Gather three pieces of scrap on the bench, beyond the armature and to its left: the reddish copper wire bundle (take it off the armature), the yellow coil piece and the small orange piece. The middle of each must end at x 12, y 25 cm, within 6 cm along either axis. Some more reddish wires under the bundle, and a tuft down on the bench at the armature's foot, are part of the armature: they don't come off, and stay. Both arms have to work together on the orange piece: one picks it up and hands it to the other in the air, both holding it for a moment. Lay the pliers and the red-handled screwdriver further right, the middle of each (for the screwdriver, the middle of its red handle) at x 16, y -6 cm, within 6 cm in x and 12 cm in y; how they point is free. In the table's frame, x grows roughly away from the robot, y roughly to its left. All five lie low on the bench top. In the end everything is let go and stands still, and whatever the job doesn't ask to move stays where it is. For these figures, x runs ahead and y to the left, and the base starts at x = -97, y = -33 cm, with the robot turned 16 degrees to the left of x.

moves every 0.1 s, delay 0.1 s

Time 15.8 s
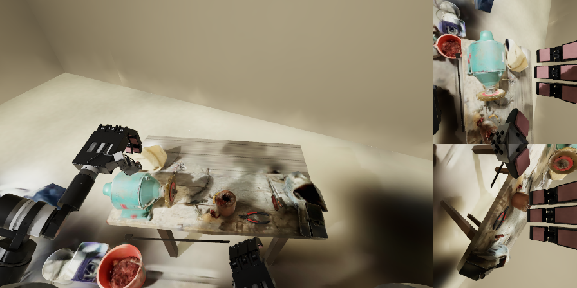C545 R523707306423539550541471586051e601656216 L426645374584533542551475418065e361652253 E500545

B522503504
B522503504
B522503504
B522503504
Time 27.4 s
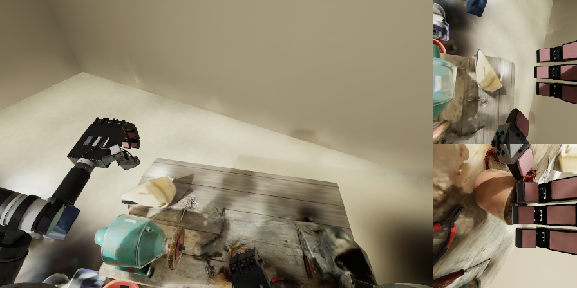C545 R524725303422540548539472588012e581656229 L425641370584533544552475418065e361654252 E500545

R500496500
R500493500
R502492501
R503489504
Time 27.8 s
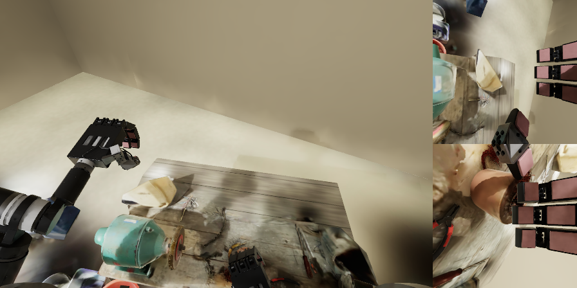C545 R523722304422540548539471587012e589658224 L425641370584533544552475418065e362654252 E500545

R502489505
R502489505
R502489506
R502489506
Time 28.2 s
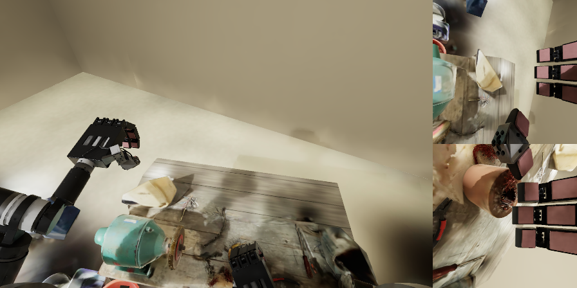C545 R524717307422540548539471587012e597659219 L425641370584533544552475418065e362654252 E500545

R502488505
R501491504
R501497502
hold
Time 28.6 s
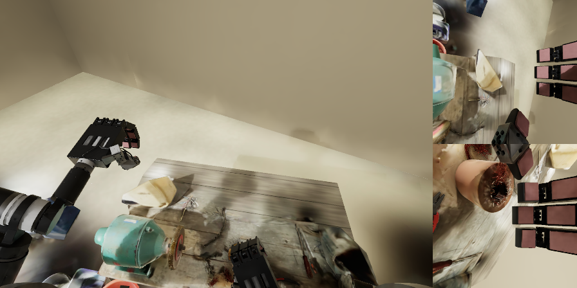C545 R524713308422540548539471587012e601660217 L425641370584533544552475418065e362654252 E500545

hold
hold
R500500500499500500540
R500500500499500500540
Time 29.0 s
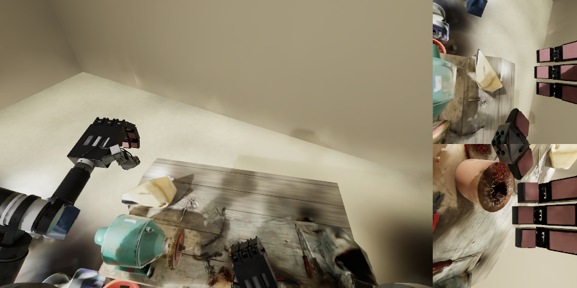C545 R524713308422540548539472588042e601660217 L425641370584533544552475418065e362654252 E500545

R500501500500500500540
R500501500500500500540
R500500500500500500540
R500500500500500500528
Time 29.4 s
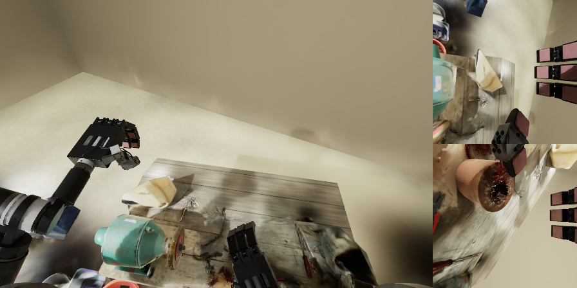C545 R524713308422540548539472588108e601660217 L425641370584533544552475418065e362654252 E500545

R500500500500500500509
hold
hold
hold
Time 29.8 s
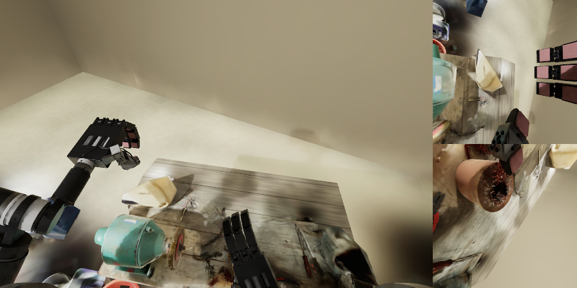C545 R524713308422540548539472588117e602660217 L425641370584533544552475418065e362654252 E500545

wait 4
R500502501499500500500e501500500
R499504503496499499500e506501499
R498507504493498499500e511501498
R498508503491497499500e515501497
R497508501489496499500e518501496
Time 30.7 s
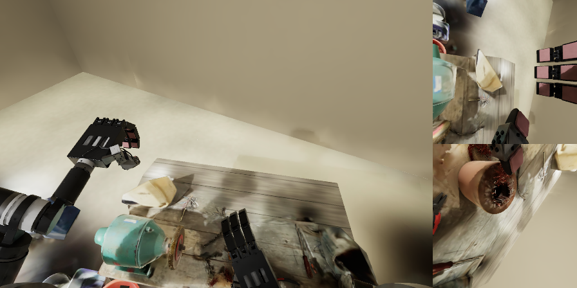C545 R523716310422546541536480591117e606660216 L425641370584533544552475418065e362654252 E500545

R496508497488495499500e520501496
R494506492487494498500e521500496
R493503487487493498500e521499496
R493501484489492499500e520499496
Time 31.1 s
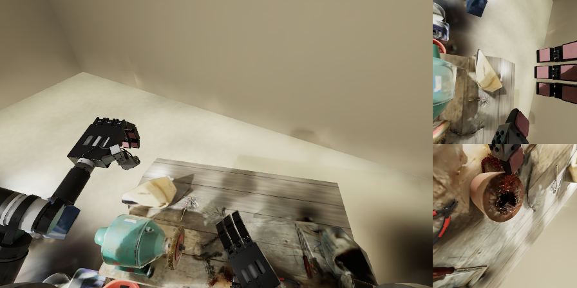C544 R521716309420555524528499596117e615657217 L427638374584533543551475418065e362651256 E500545

R493500483491493499500e516499497
R495499485493495499500e512499497
R497498490495497500500e508499498
R499499497e503500499
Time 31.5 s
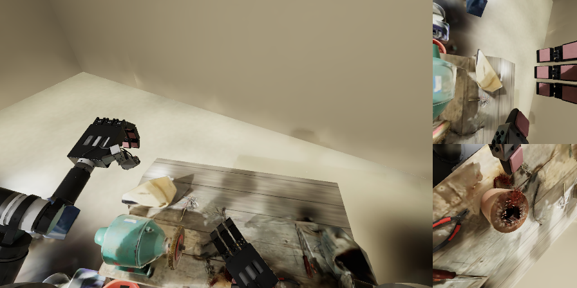C544 R519716303419558511520510597117e620657215 L427638374584533543551475418065e362651256 E500545

hold
hold
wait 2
R500501500e501501502
R499504500498498499500e503501504
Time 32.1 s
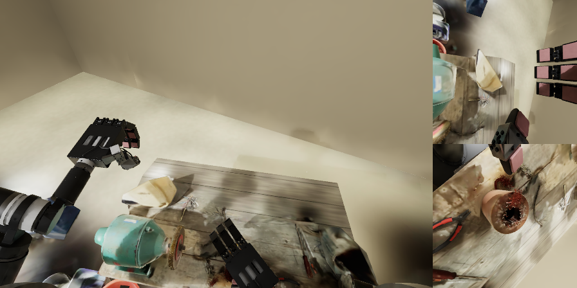C544 R519716303419558510520510597117e621657216 L427638374584533543551475418065e362651256 E500545

R498507500495496498500e504501508
R498509500493496498500e506502512
R496510498490494497500e506502515
R496511495489492496500e508502517
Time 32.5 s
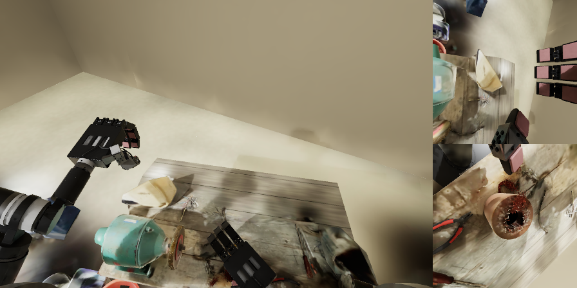C544 R518720302421562496513522597117e623657221 L427638374584533543551475418065e362651256 E500545

R498510493488492496500e509502520
R499508488487491495500e510501521
R501506484486490495500e510501522
R503505479485489495500e511500523
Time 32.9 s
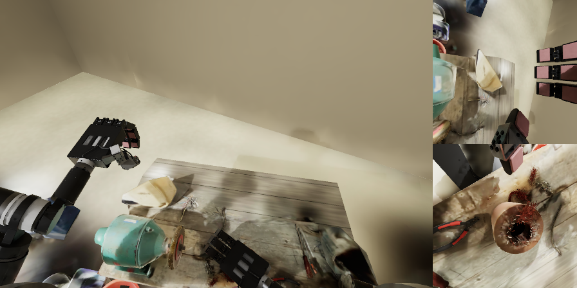C544 R517724295428564472501542591117e627658229 L427638374584533543551475418065e362651256 E500545

R508502479488488494500e512499525
R511500477488488493500e511499523
R513498475487488493500e509498521
R515495476489489494500e509498520
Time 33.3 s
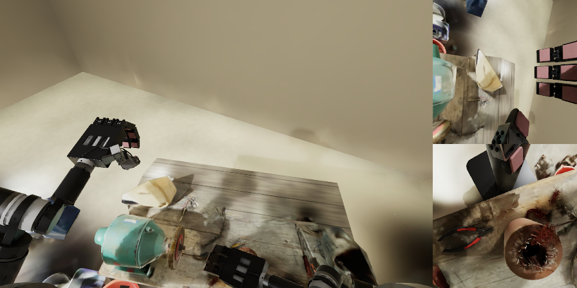C544 R522725284443562446491560579117e631657238 L427638374584533543551475418065e362651256 E500545

R516495476490490494500e509497518
R517495479492490494500e507498515
R515494484493492495500e506498512
R511495488495495496500e504498509
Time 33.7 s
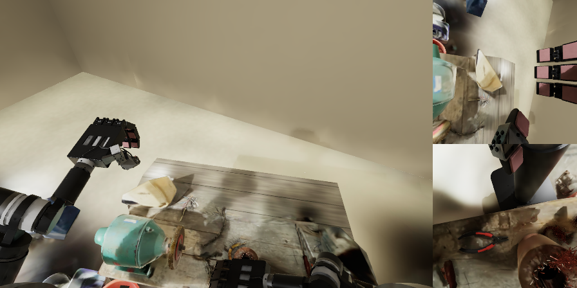C544 R529723274457558430487572568117e634656245 L427638374584533543551475418065e362651256 E500545

R506497494498497498500e503499505
R502500498e502500502
hold
hold
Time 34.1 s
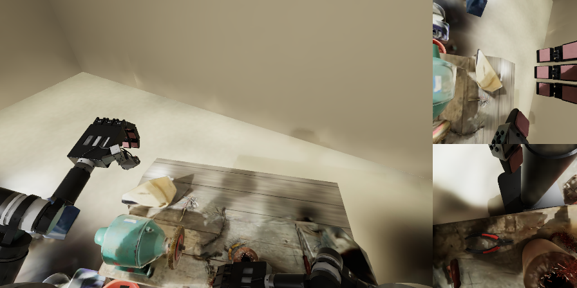C544 R531722273460557429486573567117e635656246 L427638374584533543551475418065e362651256 E500545

hold
hold
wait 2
R500505500
R501509500
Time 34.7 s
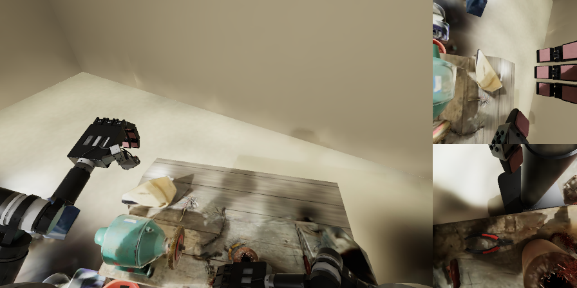C544 R531723273460557429486573567117e635656246 L427638374584533543551475418065e362651256 E500545

R501510499
R500511499e494503488
R494507500e487504487
R487501500
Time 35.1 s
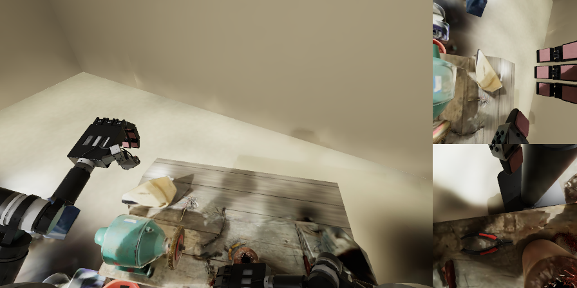C544 R530727273460558429486573567117e632657244 L427638374584533543551475418065e362651256 E500545

R487500501
R487500501
R486500501
R487500501e485503495
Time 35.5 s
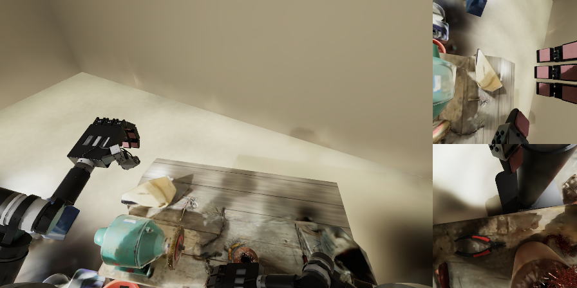C544 R524727274460557428486573567117e627658244 L427638374584533543551475418065e362651256 E500545

R488500501e484503494
R486499501
R487500501
R487500501
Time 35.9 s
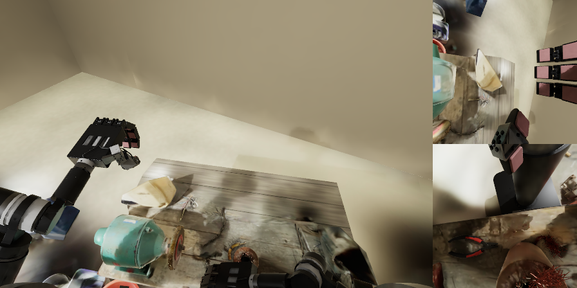C544 R519727274460557428486573567117e621658244 L427638374584533543551475418065e362651256 E500545

R486500502
R487500502
R488500501
R488500501
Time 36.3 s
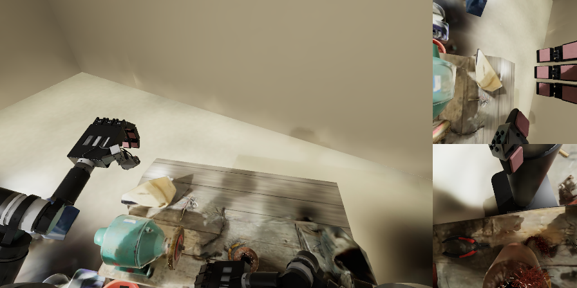C544 R513727275460557428486573566117e616658245 L427638374584533543551475418065e362651256 E500545

R489500501
R492500501
R498498500e496501495
R502497499e500501493
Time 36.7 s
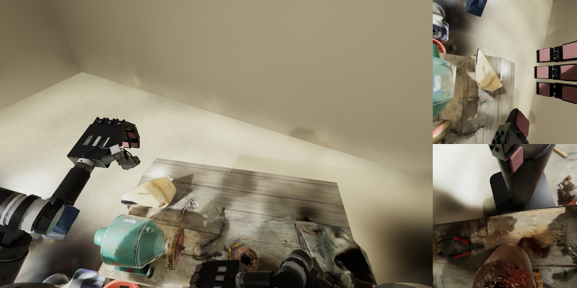C544 R510726275460558428486573567117e613658245 L427638374584533543551475418065e362651256 E500545

R501492499
R500488500
R500490500
R498496500
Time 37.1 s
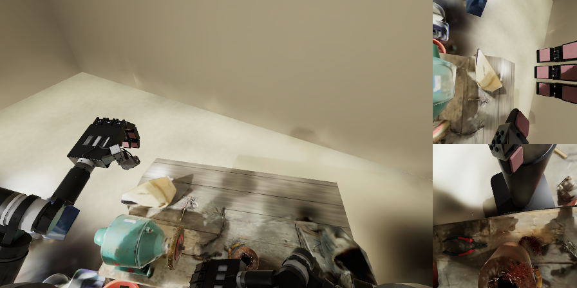C544 R511722275460557428486573566117e612659244 L427638374584533543551475418065e362651256 E500545

R497501500502499500500
R497501499
R497501498501499500500
R497501499
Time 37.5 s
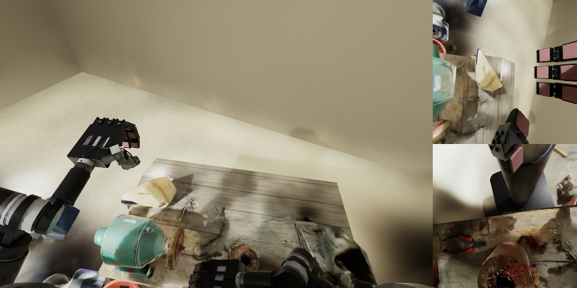C544 R509723275461559429485572568117e612659244 L427638374584533543551475418065e362651256 E500545

R498501499501499500500
R498501500502499501500
R498501500
R498502499501500500500
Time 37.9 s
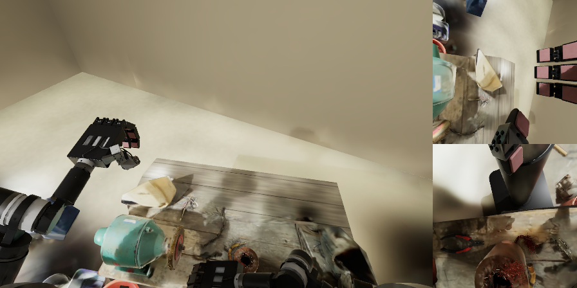C544 R509723275461560430484571569117e612659244 L427638374584533543551475418065e362651256 E500545

R498501499
R498501499501499500500
R497501499
R497501499501499500500
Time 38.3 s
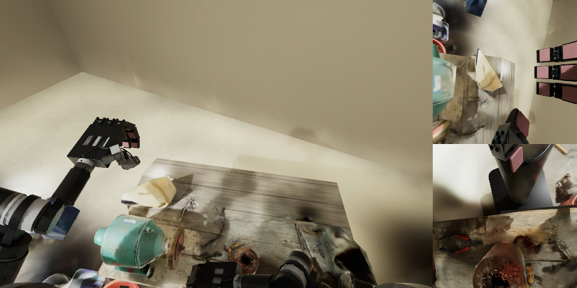C544 R508723275462561431484569570117e611659243 L427638374584533543551475418065e362651256 E500545

R498501499
R498501499501499500500
hold
hold
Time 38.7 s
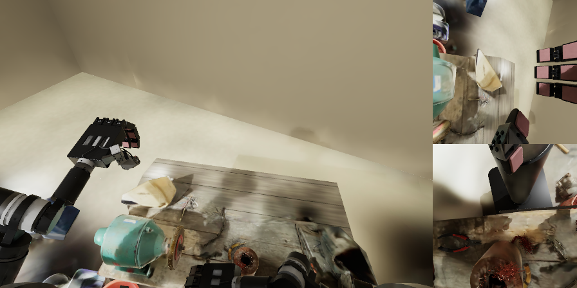C544 R507724274463562431483568571117e611659244 L427638374584533543551475418065e362651256 E500545

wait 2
R502503502500496500500
R503506503500491500500
R502507502500495500500
R501507501e496501494
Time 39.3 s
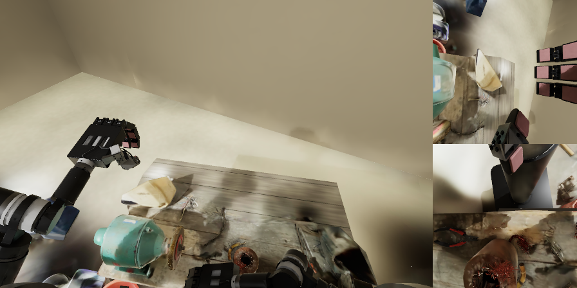C544 R507726275468562428477568569117e611658247 L426638374584533543551475418065e362651256 E500545

R500507500e494501490
R499507499
R500504501
R501501503
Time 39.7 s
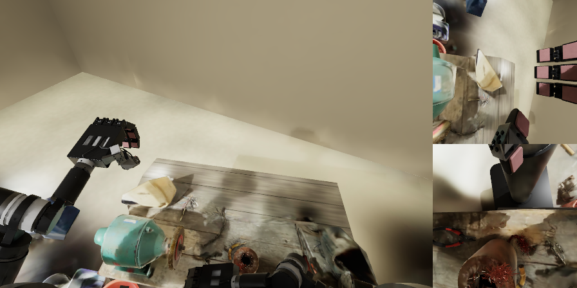C544 R507728275468562428477568569117e610658246 L427638374584533543551475418065e362651256 E500545

R500501508
R499501512500501500500
R499500508e494500497
R499500507500501500500e494500497
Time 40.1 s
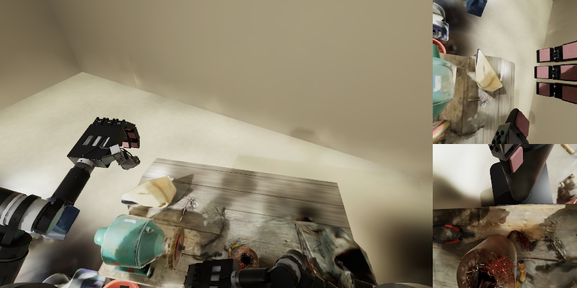C544 R507728279468562429478568570117e609658248 L426638374584533543551475418065e362651256 E500545

R499500508
R499500509500501500500
R499500508
R500500507501501500500
